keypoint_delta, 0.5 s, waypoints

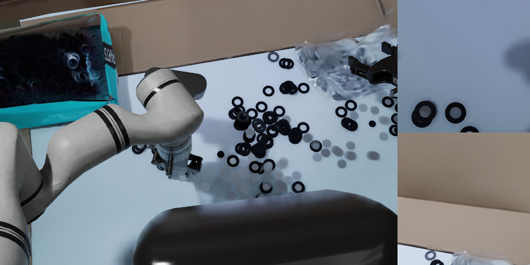R 309 786 430, -35 60 72, 91 2 42, 63. L -39 901 252, 0 100 0, 98 0 -18, 31. Camera 928, 0 94 34, 100 0 0

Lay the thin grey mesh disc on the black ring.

L546504474490499489507499512
